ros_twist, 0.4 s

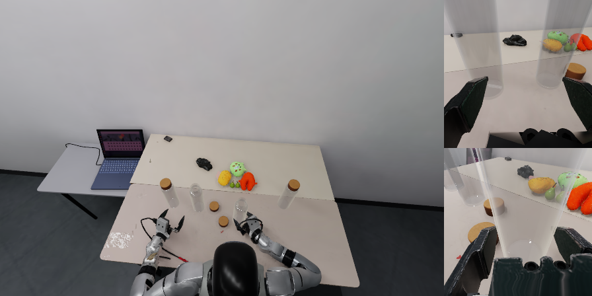R 278 -35 68, 75 60 -29, 63 -78 -1, 63. L 262 274 90, 94 -31 -12, -31 -95 1, 81. Camera -86 37 1017, 64 3 -77, 6 -100 0

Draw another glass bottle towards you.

right_twist: {linear: {x: 0.000, y: 0.000, z: 0.000}, angular: {x: 0.00, y: 0.00, z: 0.00}}
right_gripper: {position: 0.022}
left_twist: {linear: {x: 0.007, y: 0.060, z: 0.008}, angular: {x: -0.02, y: -0.07, z: 0.09}}
left_gripper: {position: 0.082}
